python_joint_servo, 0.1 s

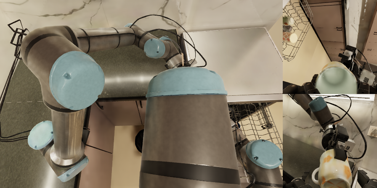R joints 4 -103 150 -60 -32 -2, 363 -277 1032, 70 70 -12, 70 -67 24, 88. L joints -123 -123 -89 -101 24 -140, 372 -265 1035, -61 -73 -30, -12 -29 95, 66. Camera 33 -155 1662, 40 21 -89, 33 -94 -7
right.servo_j([0.062, -1.796, 2.609, -1.050, -0.559, -0.043])
right.gripper.move(0.088)
left.servo_j([-2.145, -2.143, -1.551, -1.756, 0.417, -2.448])
left.gripper.move(0.066)

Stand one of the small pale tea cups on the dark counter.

right.servo_j([0.053, -1.798, 2.606, -1.043, -0.566, -0.046])
left.servo_j([-2.141, -2.143, -1.547, -1.767, 0.421, -2.441])
left.gripper.move(0.026)
